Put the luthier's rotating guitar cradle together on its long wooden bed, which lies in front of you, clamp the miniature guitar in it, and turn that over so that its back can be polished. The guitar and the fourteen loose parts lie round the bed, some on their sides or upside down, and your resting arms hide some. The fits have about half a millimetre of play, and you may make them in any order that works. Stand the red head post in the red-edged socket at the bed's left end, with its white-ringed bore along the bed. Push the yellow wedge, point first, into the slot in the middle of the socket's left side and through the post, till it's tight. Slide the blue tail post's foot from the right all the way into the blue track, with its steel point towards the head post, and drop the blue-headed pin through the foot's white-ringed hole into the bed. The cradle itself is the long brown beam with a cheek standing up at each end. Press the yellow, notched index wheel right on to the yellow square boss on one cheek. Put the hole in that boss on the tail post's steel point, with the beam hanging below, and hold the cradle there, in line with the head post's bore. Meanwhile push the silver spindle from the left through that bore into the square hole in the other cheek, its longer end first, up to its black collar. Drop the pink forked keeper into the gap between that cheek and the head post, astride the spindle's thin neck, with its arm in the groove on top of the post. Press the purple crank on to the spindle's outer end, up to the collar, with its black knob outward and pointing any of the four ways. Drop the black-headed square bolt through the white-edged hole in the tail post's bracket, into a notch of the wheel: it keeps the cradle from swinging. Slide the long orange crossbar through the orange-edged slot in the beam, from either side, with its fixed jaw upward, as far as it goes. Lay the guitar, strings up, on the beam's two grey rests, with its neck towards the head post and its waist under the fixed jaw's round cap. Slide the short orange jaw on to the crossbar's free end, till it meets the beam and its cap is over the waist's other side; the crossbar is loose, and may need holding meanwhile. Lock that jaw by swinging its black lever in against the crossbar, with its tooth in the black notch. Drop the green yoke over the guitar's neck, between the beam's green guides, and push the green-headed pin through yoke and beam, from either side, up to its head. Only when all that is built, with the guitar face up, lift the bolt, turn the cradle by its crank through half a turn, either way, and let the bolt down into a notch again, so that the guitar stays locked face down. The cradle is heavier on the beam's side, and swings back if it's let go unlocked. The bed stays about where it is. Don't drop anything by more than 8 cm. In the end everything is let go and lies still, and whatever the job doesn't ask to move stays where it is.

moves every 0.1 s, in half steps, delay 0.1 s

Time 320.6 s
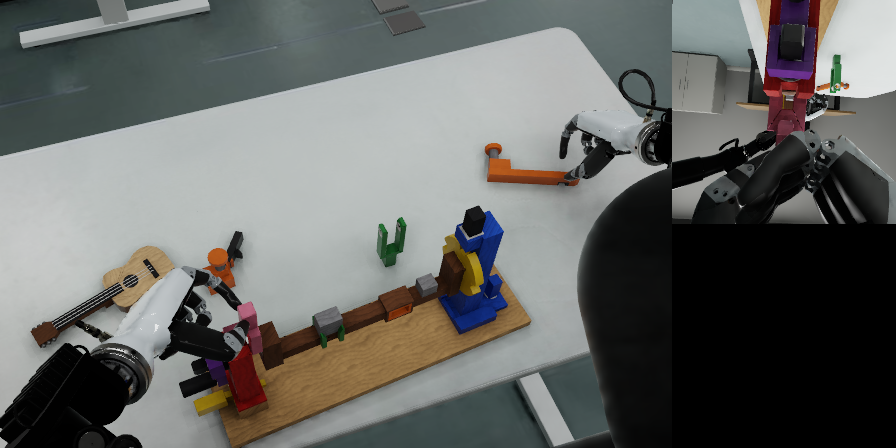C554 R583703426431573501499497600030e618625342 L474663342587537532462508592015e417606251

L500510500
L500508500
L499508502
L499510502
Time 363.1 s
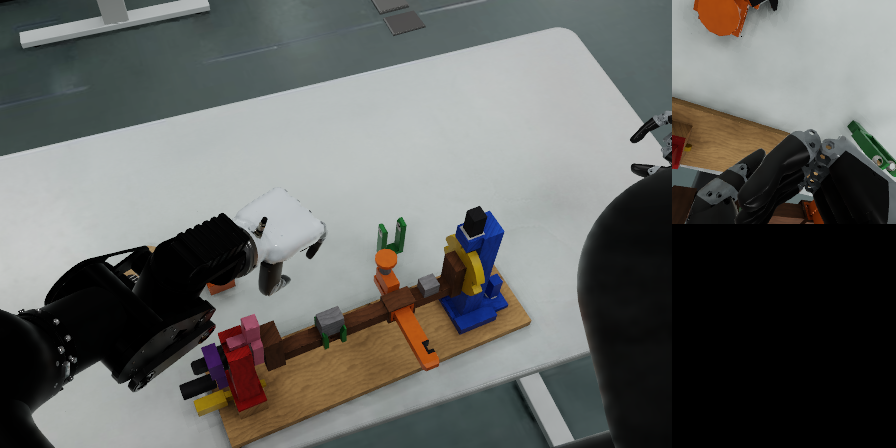C554 R588661396402505519518480596031e652612313 L486690373529596494562486577035e435609298

L470500497497490495500
L470500495497488495500
L470502495497488495500
L476502497499492496500
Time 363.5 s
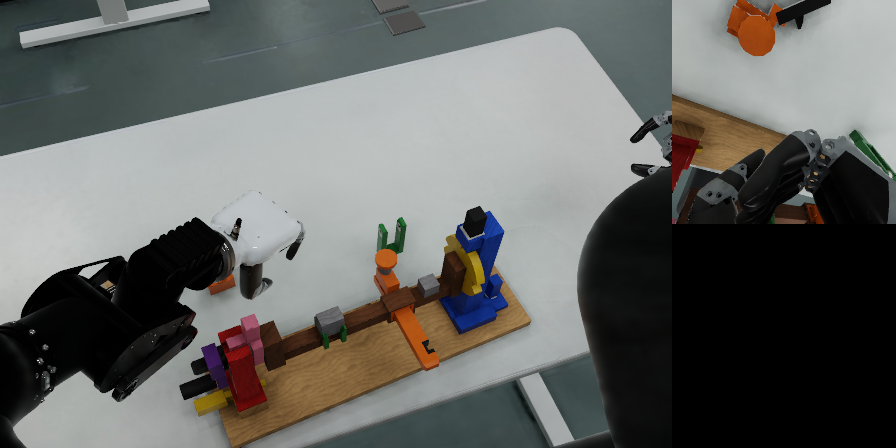C554 R588661396402505519518480596031e652612313 L480690373533594494556486582035e433609295

L476502497499492496500
L472502495498490493500
L470502497498490493500
L467504498497488495500
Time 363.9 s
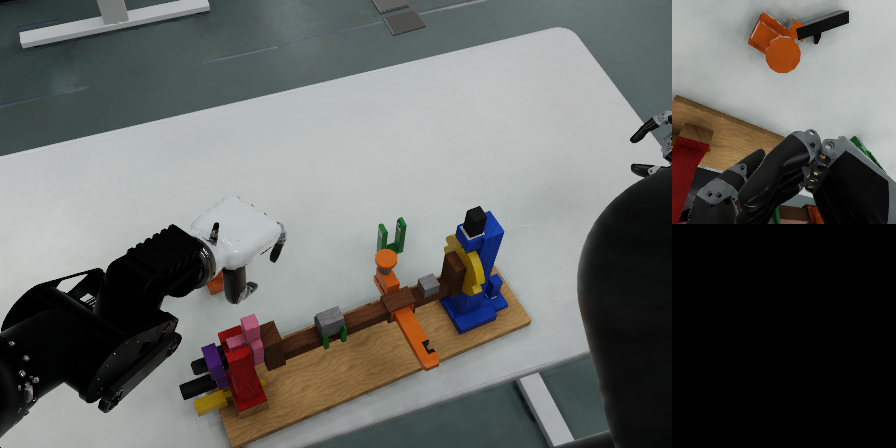C554 R588661396402505519518480596031e652612313 L475691372537593495550484585035e431609293

L468504496497488495500
L468504496497490495500
L475502498497492495500
L475502498497492495500
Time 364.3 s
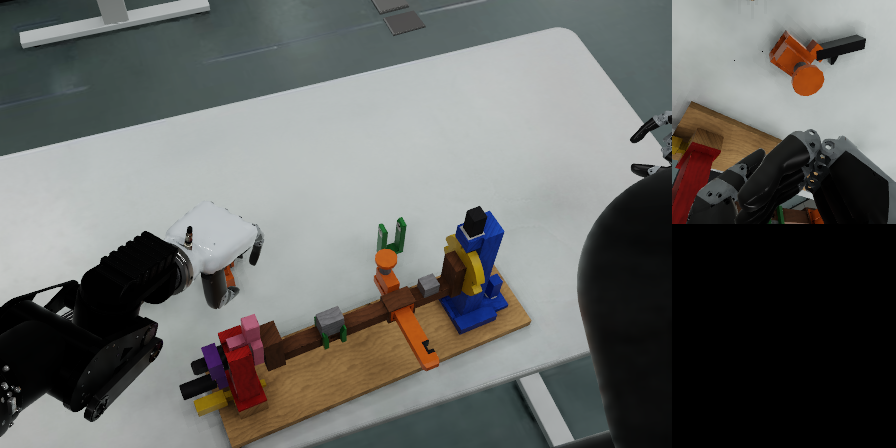C554 R588661396402505519518480596031e652612313 L469692371540591496543485589035e429610290

L471504497497490495500
L467504498497490495500
L469504499499490496500
L469504499499490496500
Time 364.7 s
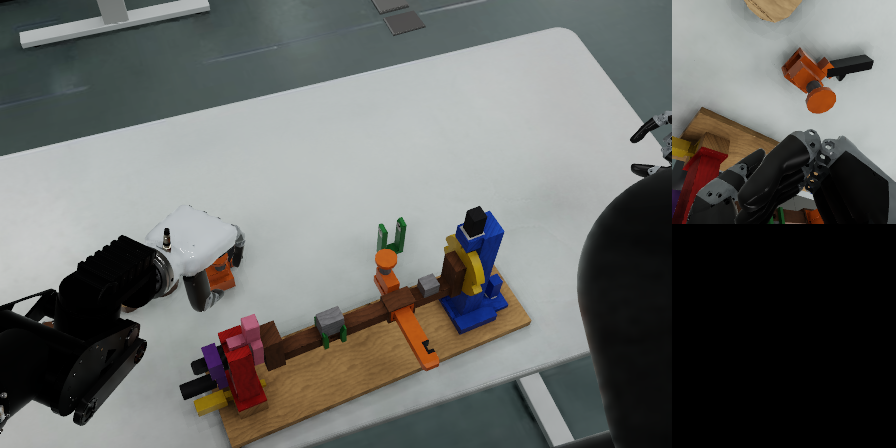C554 R588661396402505519518480596031e652612313 L464692371544590497537485592035e427611288

L470506497497488495500
L471504497497490495500
L471504497497492495500
L469506499499490496500
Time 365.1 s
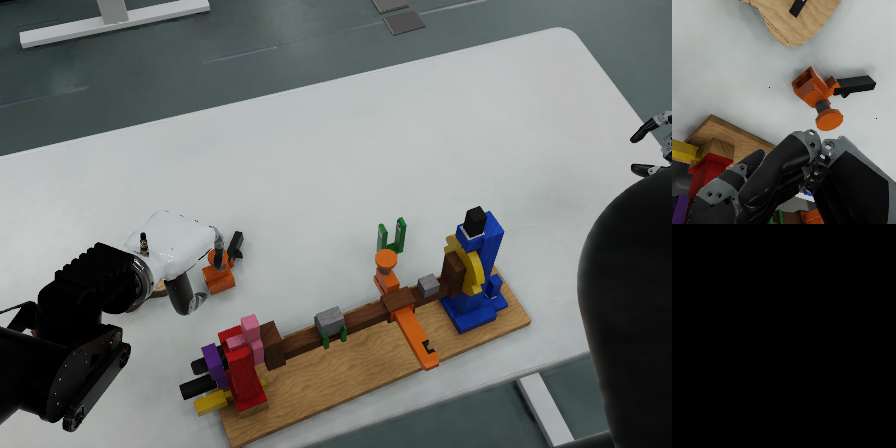C554 R588661396402505519518480596031e652612313 L458693371547588499530485594035e426612286

L467506498499490496500e492514485
L467506498497490495500
L466512495497490495500
L470508497497490495500
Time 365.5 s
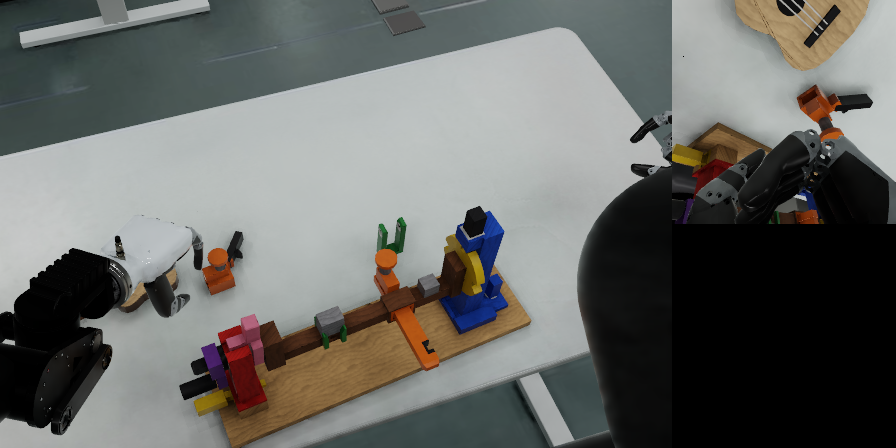C554 R588661396402505519518480596031e652612313 L452694371550587502523485596035e425614284

L469506499497490495500
L475504498499492497500
L475504498499492497500
L473504500499492496500
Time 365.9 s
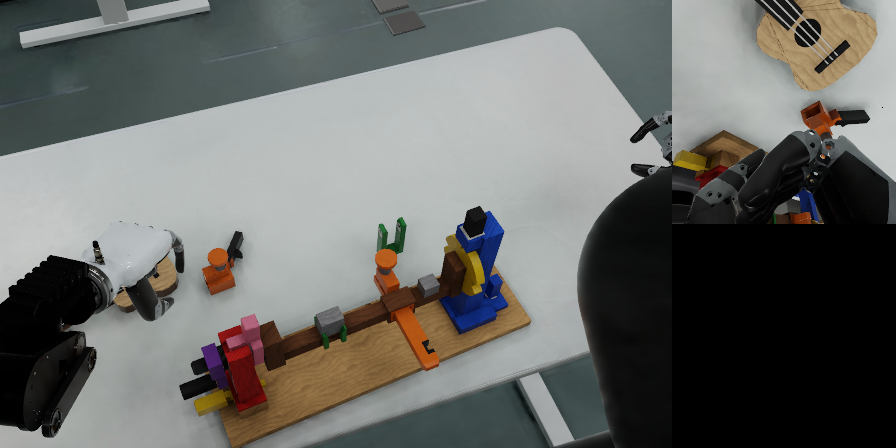C554 R588661396402505519518480596031e652612313 L447695370552585504517485597035e424615283

L469506499499490497500
L469506499499490497500
L468504500497490495500
L468504500497490495500
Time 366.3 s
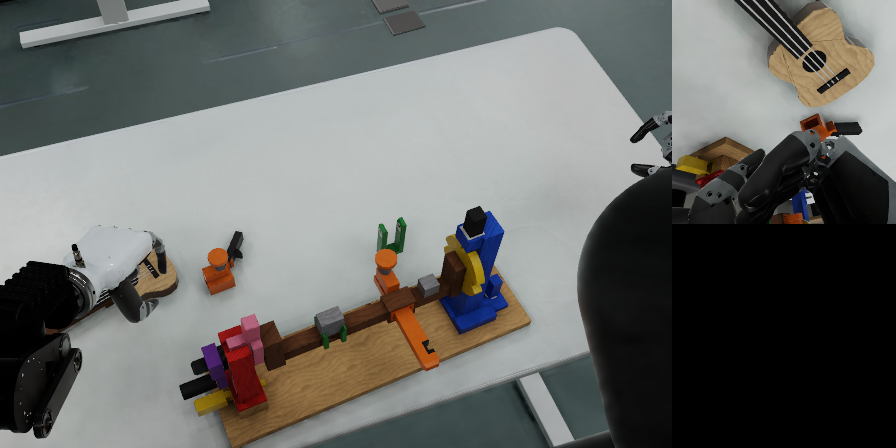C554 R588661396402505519518480596031e652612313 L441696371555583507509486599035e424616282

L471506499499490497500
L480506498499494497500
L477504499499492497500
L473502500499490496500
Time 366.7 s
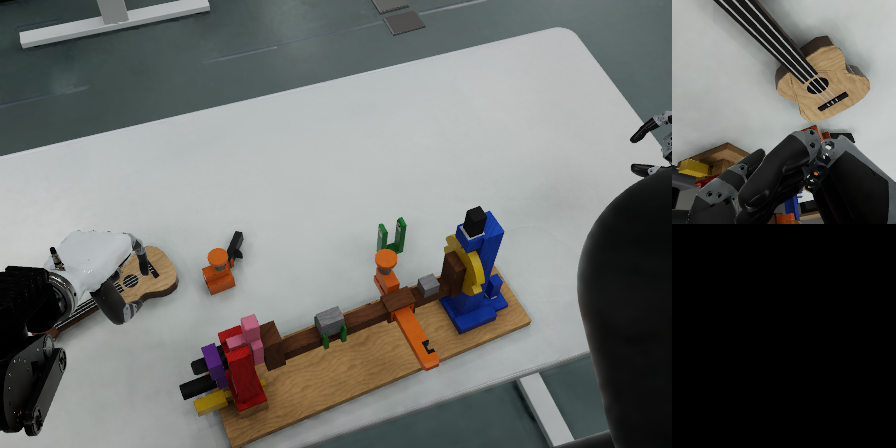C554 R588661396402505519518480596031e652612313 L436697371556582510503487599035e424617282

L471504499497490495500
L469506499497490497500
L470504501497490497500
L475504500497490495500
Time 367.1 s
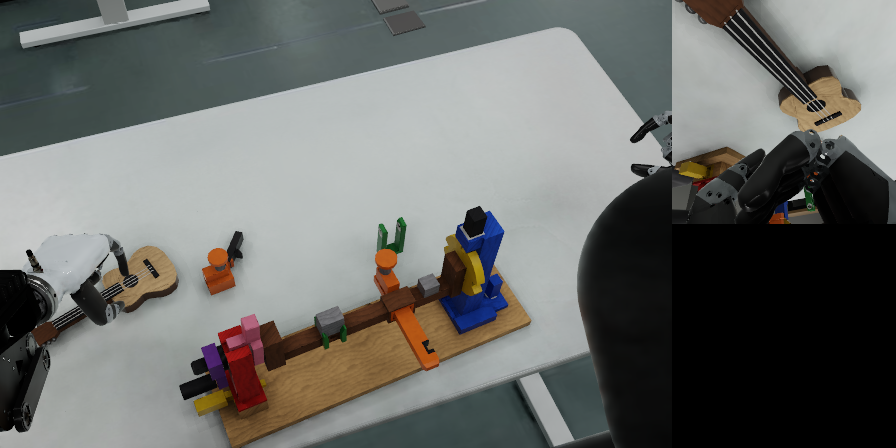C554 R588661396402505519518480596031e652612313 L430698371557581512496488599035e424618281

L477504501499490496500
L475506498497490497500
L477504499497490495500
L479502500497490495500
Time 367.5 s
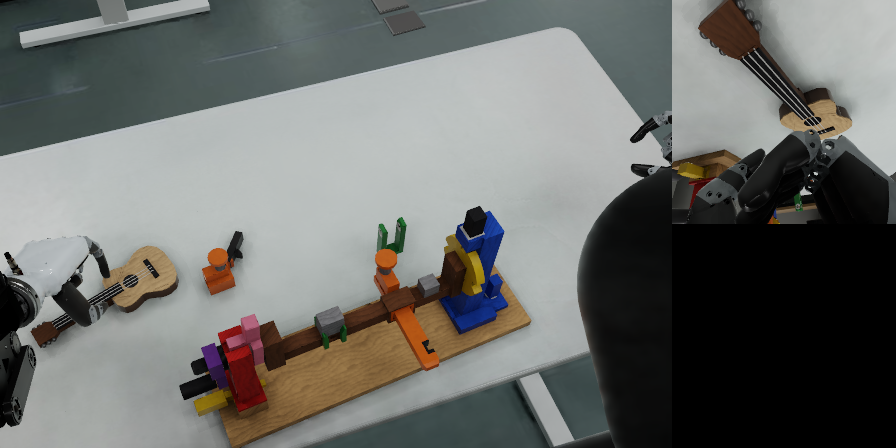C554 R588661396402505519518480596031e652612313 L424698371558580516488490599035e424619281

L480504498497492497500
L482502498499492497500
L485502500499492496500
L485502500499494497500
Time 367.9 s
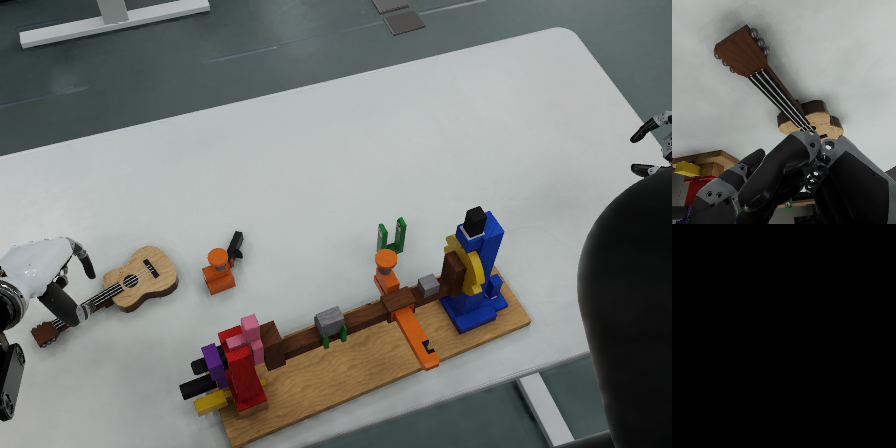C554 R588661396402505519518480596031e652612313 L419699370560578519480492598035e424620281

L485502500499494497500
L494502500
L496506501499496497500
L497508501499494497500
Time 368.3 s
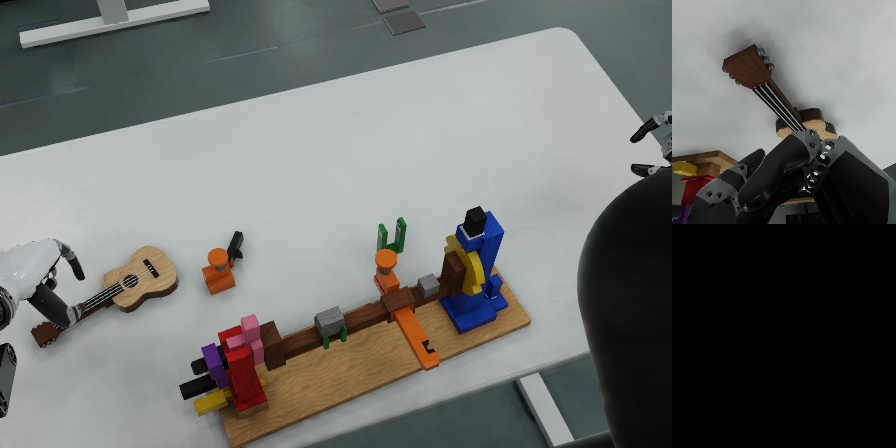C554 R588661396402505519518480596031e652612313 L417699370560577520477493597035e424621281

L496510501499494497500
L497508501499496496500
L497508501499496496500
L497510501499496497500
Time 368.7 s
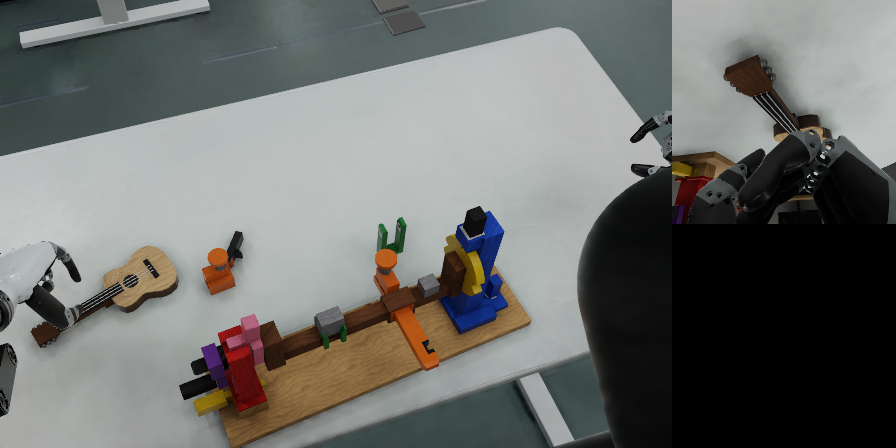C554 R588661396402505519518480596031e652612313 L416700370560577522473494596035e424622281

L497510501499496497500
L497508501499494497500
L497510501497494497500
L498510499497496497500
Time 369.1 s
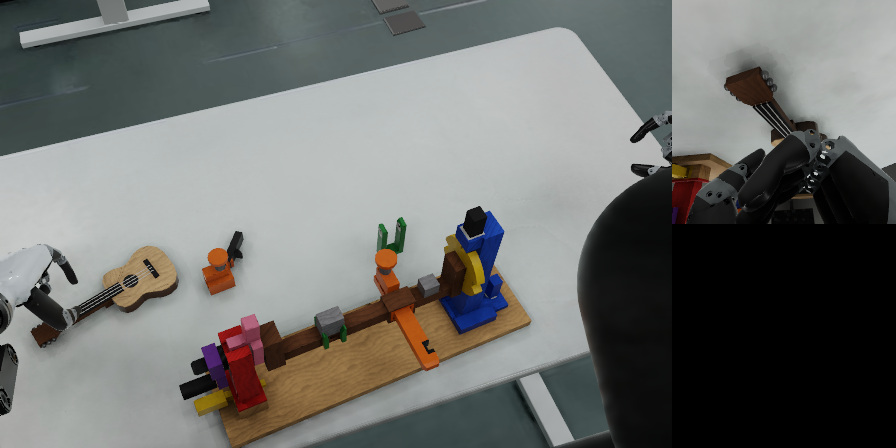C554 R588661396402505519518480596031e652612313 L414702370561576524469496595035e425623282

L497508501499496497500
L497508501501496498500
L499506502
hold
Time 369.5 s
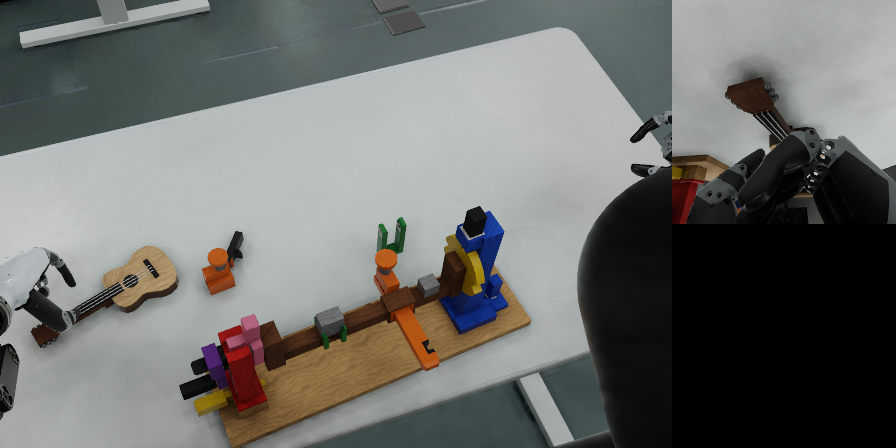C554 R588661396402505519518480596031e652612313 L413703370561575525466496594035e425624282

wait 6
L504502501
L506506502
L506508502
L506510502
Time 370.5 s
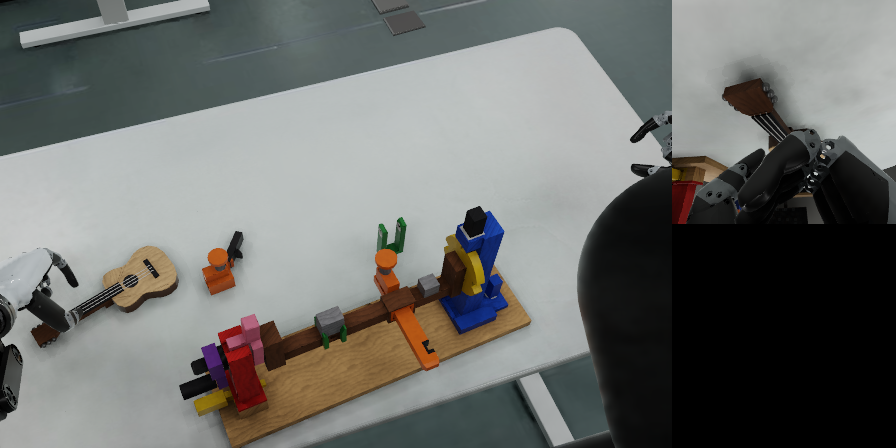C554 R588661396402505519518480596031e652612313 L414704371561575525466496594035e425625283

L504508501
L506508502
L504508501
L506510502
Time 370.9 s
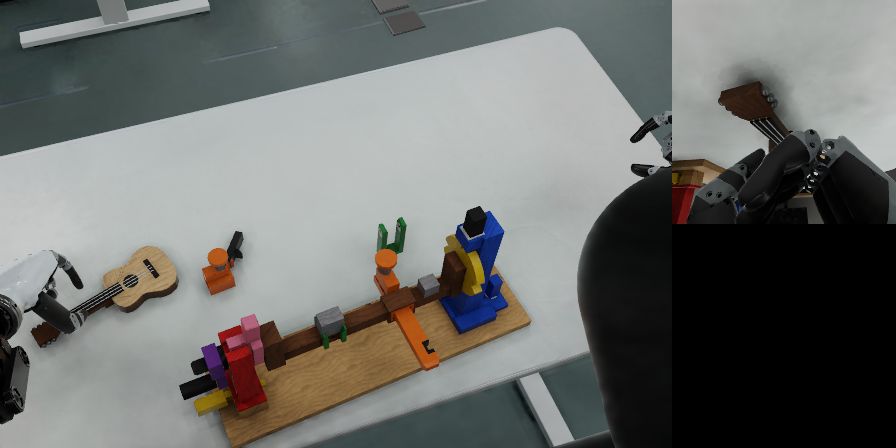C554 R588661396402505519518480596032e652612313 L415706371561575525466496594035e426626283

L506510502
L506508502
L503508503
L503508503
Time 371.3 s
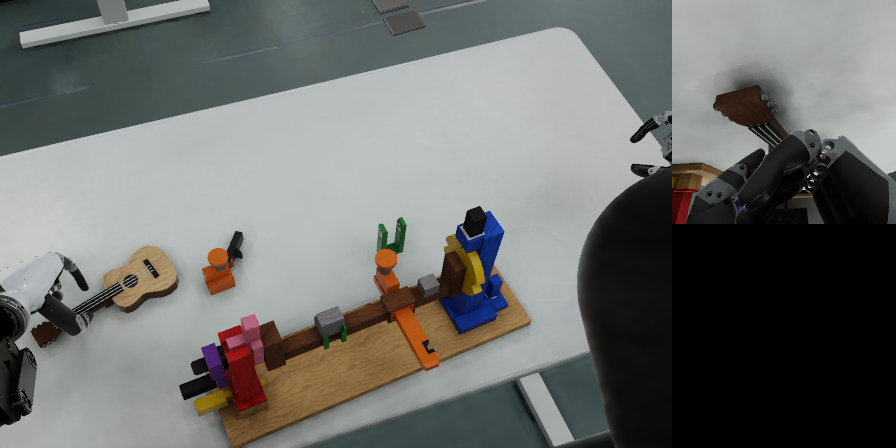C554 R588661396402505519518480596032e652612313 L416708372561575525466496594036e427627284

L506508502
L506508502
L504510501
L506510502
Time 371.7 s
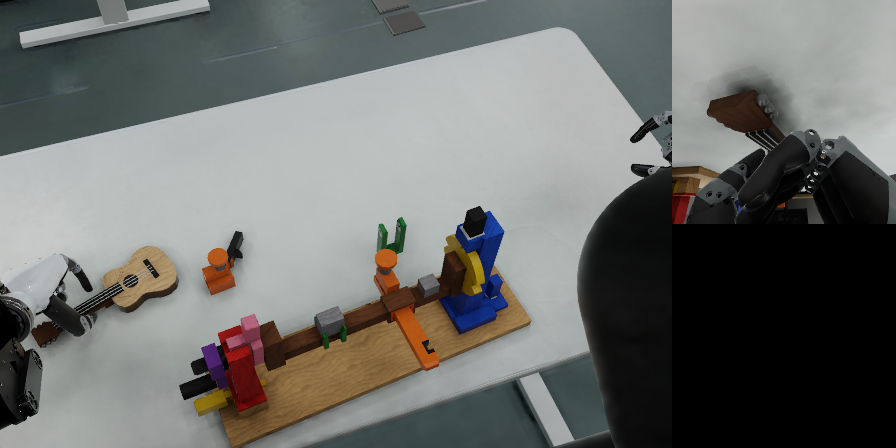C554 R588661396402505519518480596032e652612313 L417709372561575525466496594036e427628284

L506508502
L505508504
L501504503
hold
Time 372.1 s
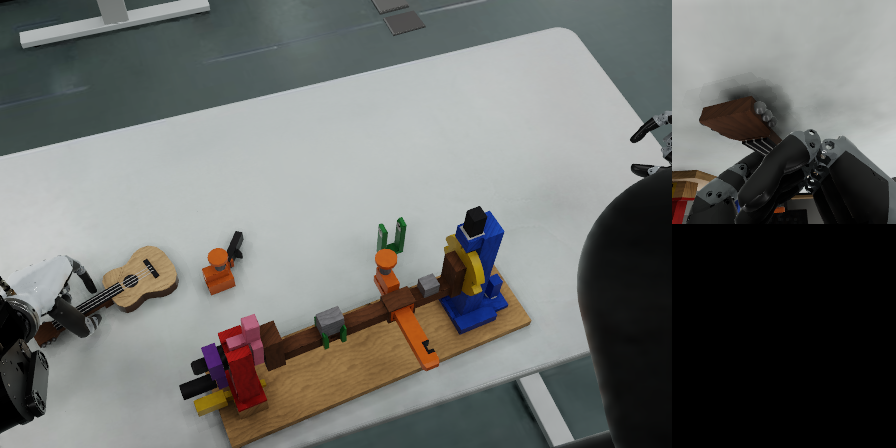C554 R588661396402505519518480596032e652612313 L418711372561575525466496594036e428630285

hold
hold
L500500500500498500462
L500500500500498500462
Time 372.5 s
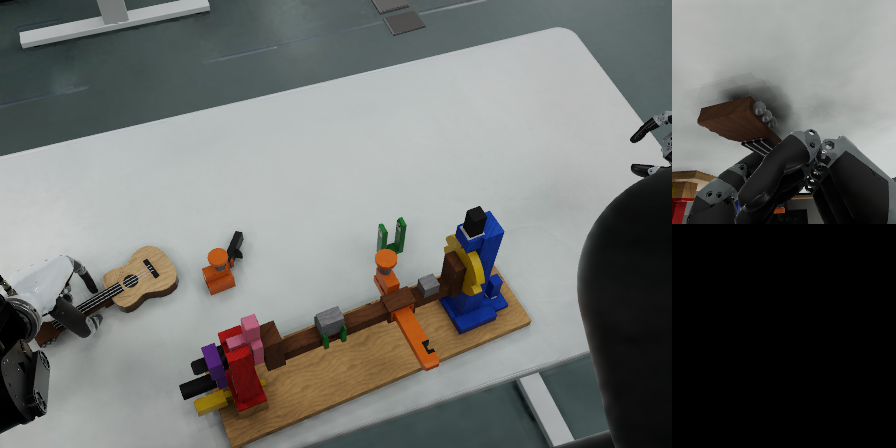C554 R588661396402505519518480596032e652612313 L418711373561575525466496594017e428630285

L501500498500500500486
L498500499500500500486
L498500499500500500486
hold
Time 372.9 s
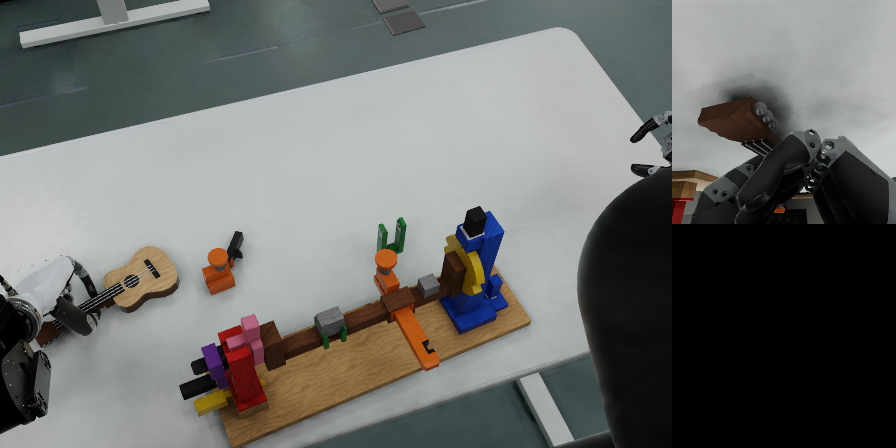C554 R588661396402505519518480596032e652612313 L418711372561575525466496594017e428629285

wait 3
L507476498
L513452498500502500490
L526420498503508499490
L537406495503510497490
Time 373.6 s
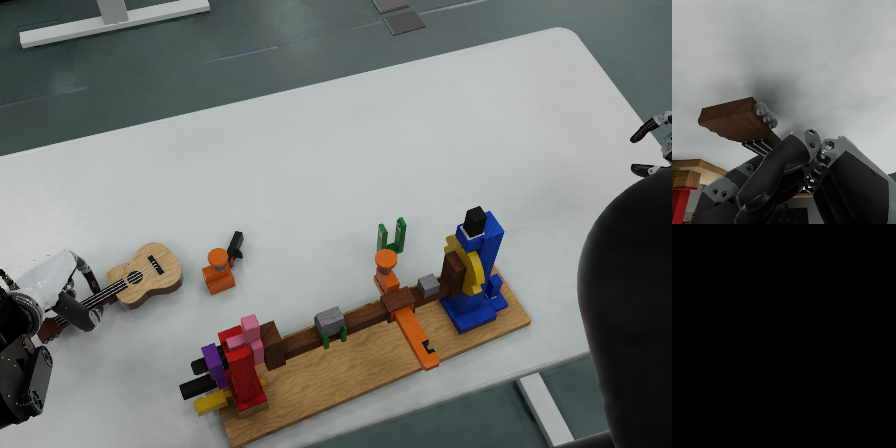C554 R588661396402505519518480596032e652612313 L421705372562575524467497594017e425624283

L549402492506510494490
L554402490506510494490
L563410486504508495490
L571414487502504494490
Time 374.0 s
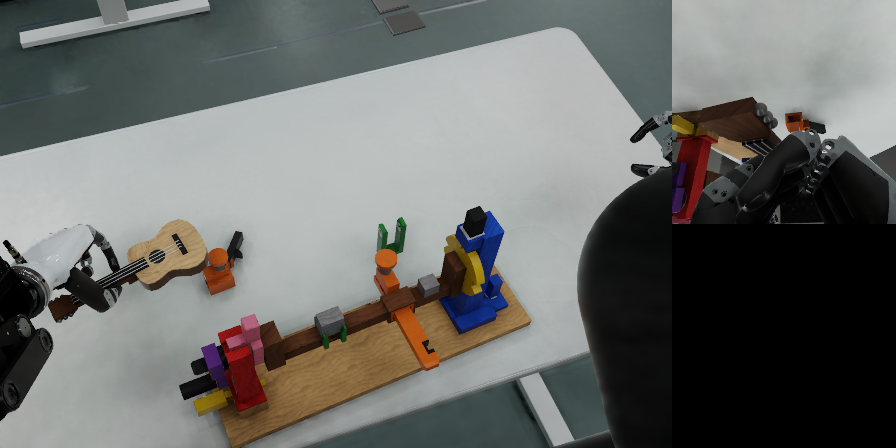C554 R588661396402505519518480596032e652612313 L433688369567572520474497597017e421613276

L583424484501504492490
L587430484500504494490
L562456488499504496490
L539474498
